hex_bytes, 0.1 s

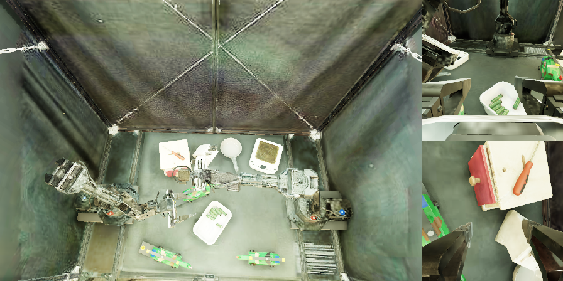R -88 1061 355, -51 77 39, 2 -44 90, 61. L -80 1043 187, 96 25 15, 15 0 -99, 62. Camera 1244, 0 90 43, 100 0 0

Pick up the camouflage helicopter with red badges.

7EB7CB7CA8267E778A0008068838407B184D80D002
